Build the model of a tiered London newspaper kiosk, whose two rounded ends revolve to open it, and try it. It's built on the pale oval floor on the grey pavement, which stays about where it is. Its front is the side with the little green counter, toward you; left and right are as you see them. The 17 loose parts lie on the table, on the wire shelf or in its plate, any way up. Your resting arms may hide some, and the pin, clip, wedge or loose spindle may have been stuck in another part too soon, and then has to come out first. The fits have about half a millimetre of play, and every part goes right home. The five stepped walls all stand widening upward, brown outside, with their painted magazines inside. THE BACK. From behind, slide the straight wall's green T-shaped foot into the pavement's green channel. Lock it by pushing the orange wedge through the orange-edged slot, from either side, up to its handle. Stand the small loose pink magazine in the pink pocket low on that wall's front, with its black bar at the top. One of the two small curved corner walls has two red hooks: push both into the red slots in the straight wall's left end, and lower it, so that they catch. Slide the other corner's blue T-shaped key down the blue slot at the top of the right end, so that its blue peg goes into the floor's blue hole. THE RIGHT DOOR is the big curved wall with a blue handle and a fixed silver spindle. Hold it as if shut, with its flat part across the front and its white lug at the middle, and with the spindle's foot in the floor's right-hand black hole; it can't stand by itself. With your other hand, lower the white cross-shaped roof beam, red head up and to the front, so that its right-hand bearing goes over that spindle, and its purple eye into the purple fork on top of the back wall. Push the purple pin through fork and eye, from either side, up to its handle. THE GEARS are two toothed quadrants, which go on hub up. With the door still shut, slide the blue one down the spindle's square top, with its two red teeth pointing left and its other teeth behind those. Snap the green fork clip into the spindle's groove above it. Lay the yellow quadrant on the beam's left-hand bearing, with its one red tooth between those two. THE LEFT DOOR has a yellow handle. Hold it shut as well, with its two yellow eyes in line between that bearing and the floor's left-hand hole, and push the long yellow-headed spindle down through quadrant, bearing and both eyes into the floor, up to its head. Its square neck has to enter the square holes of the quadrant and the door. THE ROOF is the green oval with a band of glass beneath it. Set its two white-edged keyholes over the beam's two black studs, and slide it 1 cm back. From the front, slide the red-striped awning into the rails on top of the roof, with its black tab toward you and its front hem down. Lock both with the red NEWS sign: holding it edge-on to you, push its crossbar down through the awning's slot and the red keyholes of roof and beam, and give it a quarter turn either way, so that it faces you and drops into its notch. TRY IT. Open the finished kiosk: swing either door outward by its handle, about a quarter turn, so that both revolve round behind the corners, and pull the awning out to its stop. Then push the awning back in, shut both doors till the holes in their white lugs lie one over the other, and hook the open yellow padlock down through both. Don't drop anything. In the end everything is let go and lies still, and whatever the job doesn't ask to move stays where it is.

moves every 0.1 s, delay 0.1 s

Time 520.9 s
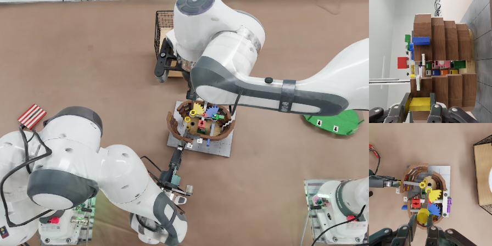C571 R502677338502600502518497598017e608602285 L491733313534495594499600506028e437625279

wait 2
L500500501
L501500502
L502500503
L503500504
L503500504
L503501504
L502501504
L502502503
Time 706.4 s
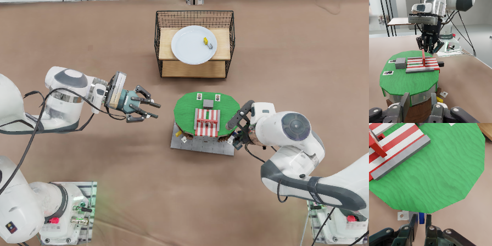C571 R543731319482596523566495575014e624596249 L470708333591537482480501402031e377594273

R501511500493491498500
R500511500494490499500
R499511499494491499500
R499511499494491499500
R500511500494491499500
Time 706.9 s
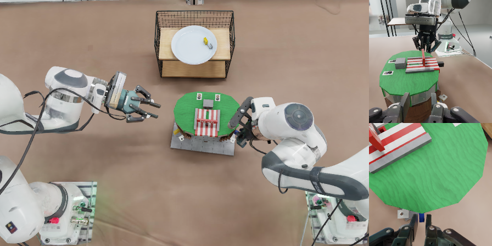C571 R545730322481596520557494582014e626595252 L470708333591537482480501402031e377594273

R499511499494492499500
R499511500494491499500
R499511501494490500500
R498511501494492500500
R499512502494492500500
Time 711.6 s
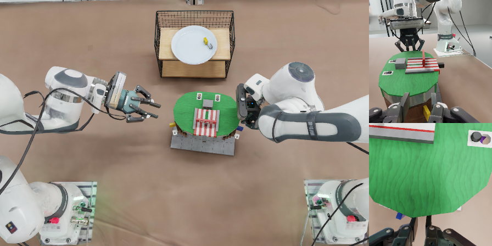C571 R549733335477597501499499600014e625595270 L470708333591537482480501402031e377594273

R501500498
hold
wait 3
R500496499
R501492500
R503485499499500500508
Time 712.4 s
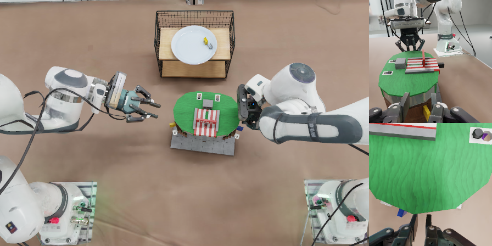C571 R549733335477597502499498600014e625594269 L470708333591537482480501402031e377594273

R504479499499500500508
R504478496500505501507
R502478493500509503500
R501485487500514504500
R499492481500516504500
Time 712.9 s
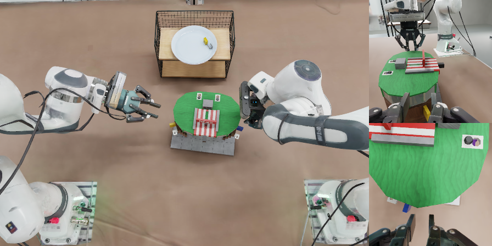C571 R550727334477597503505498600022e627594262 L470708333591537482480501402031e377594273

R497496478501518504500
R495498479502518505500
R495500483502516505500
R495502486501514504500
R496503492501510503500
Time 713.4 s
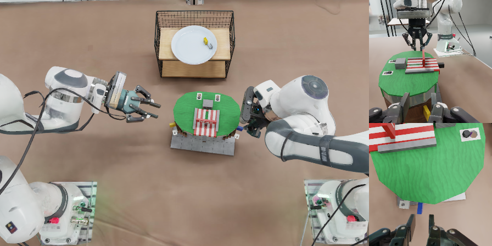C571 R550726327475596510527497596022e629595253 L470708333591537482480501402031e377594273

R495504496500506503500
R495502498500503503500
R495501499
R494501499
R494500498
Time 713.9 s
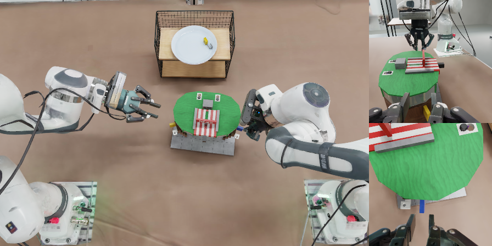C571 R550727326475596512532497595022e630595252 L470708333591537482480501402031e377594273

R494500498
R494501498
R495501498
R497501499
R498502500
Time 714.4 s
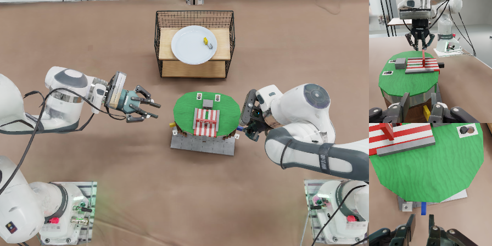C571 R549727325473596512533498594022e630595251 L470708333591537482480501402031e377594273

R499502501
R500502502
R500502501
R499502501
R499502500
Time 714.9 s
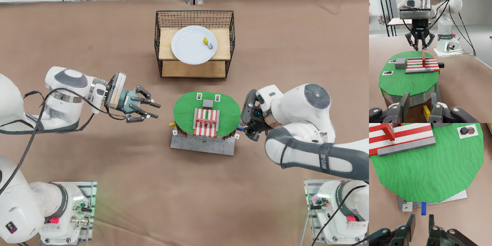C571 R549727326473596512532497595022e630595252 L470708333591537482480501402031e377594273

R498502500
R498501500
R498500500
R498499501
R498498501
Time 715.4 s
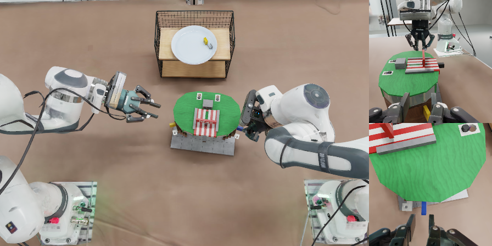C571 R549728325473596511532498595022e630595253 L470708333591537482480501402031e377594273

R498498501
R498498501
R498498501
R498499500
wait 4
R500503500
R499505500
R498509500
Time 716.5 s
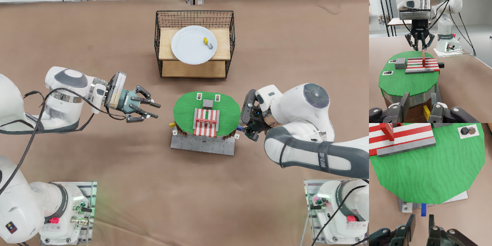C571 R549727325473596511532498595022e629595254 L470708333591537482480501402031e377594273

R496512501
R495515502
R494516501
R494516501500500500495
R494515502500500500495
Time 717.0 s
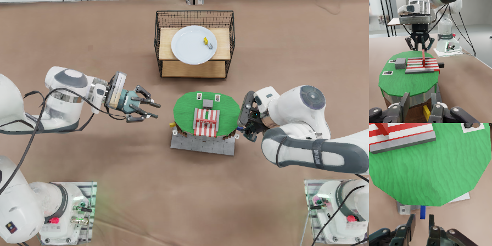C571 R548732326473596511533498595021e627594259 L470708333591537482480501402031e377594273

R495511502501500500493
R496508502
R497504502
R498502502
R499500503
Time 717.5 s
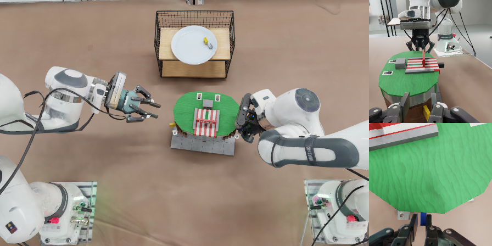C571 R546735326473596511533499594014e625594264 L470708333591537482480501402031e377594273

R500500503
R501500503
R501500502
R501500502
R502500502
R502500502
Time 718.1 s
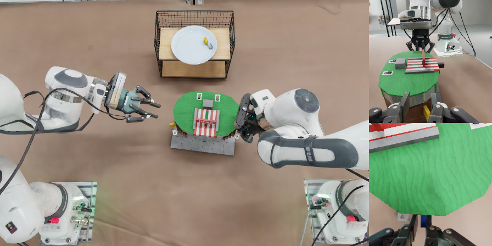C571 R546735326472595512533498595014e624594264 L470708333591537482480501402031e377594273

R502500501
hold
hold
hold
R501500502500497500500
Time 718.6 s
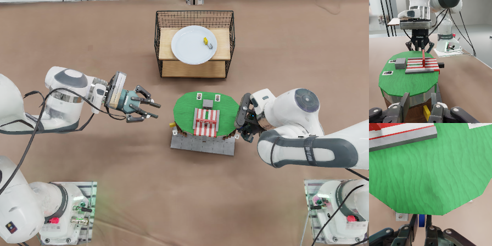C571 R546735326473595512532498595014e624594264 L470708333591537482480501402031e377594273

R502500504499494500500
R503500506499491500500
R503500507499490500500
R502500508498490500500
R501500507498490500500
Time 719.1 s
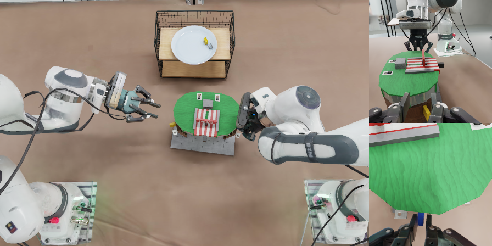C571 R547735328472596511525496597014e625594264 L470708333591537482480501402031e377594273

R500500507498490501500
R500500508498490501500
R500500508498491501500
R499500508497491500500
R499500507498491500500
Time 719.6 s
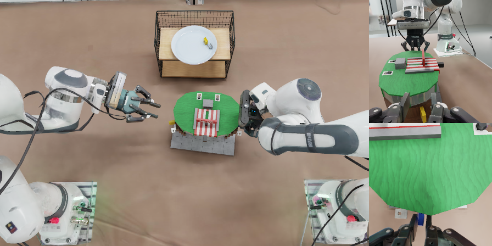C571 R548735331472596507512496599014e625594267 L470708333591537482480501402031e377594273

R499500508498491500500
R499500508498490501500
R499500508498490501500
R499500508498490500500
R499499510498491500500
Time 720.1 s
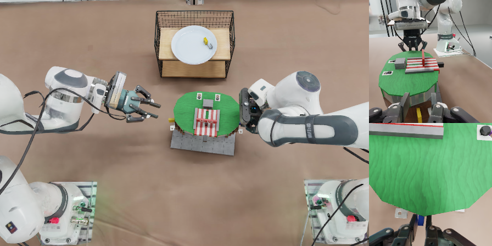C571 R549735333472596503500497600014e624595269 L470708333591537482480501402031e377594273

R500500500500500500500
R500500500500500500500
hold
hold
L502497498497498504500
R500500499500502500500 L504493497495496507500
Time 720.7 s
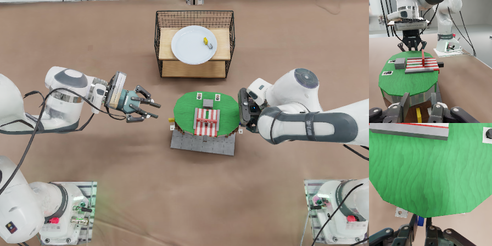C571 R548735333472596502497498600014e624595270 L470708333591537482480501402031e376594272

R500500498 L507489496492494511500
R500500498500504500500 L509484494491493513500
R500500497501504500500 L511476489488490517500
R500500496501504500500 L512470486485488521500
R500500496 L514468484484485524500
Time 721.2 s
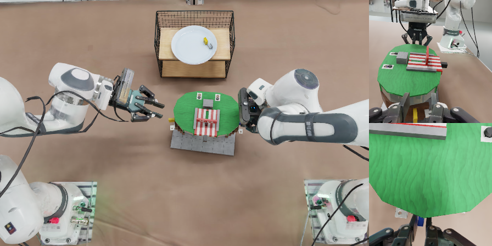C571 R548735333472596502500497600014e624595270 L474707333586548483489485402031e375594269

R500499496 L517467484484483524500
R500499497 L520471483485480525500
R500499497 L522476483485479525500
R500499497 L525482484486477525500
R501499497 L527486485488475525500
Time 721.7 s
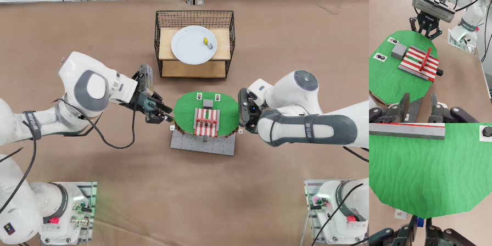C571 R548735333472596503501497600014e624595270 L483699325570569485518462409031e371593261

R501499497 L529490487490473525500
R501499497 L529494490491473524500
R501499498 L521497498495479518500
R501498499 L524502499495477519500
R501498499 L525505499495476520500
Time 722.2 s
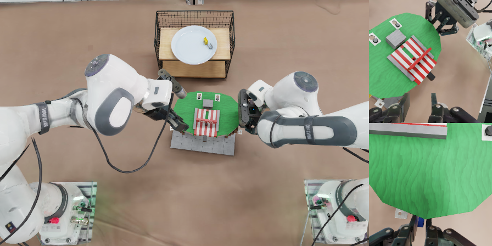C571 R548736332472596503502497600014e624595270 L494697317549587491557460428031e377593258

R501498500 L522504500496480516500
R501498500 L527504497496478517500
R501498500 L519503501498483513500
R501498500 L523505498498477517500
R501498500 L524506497499473520500
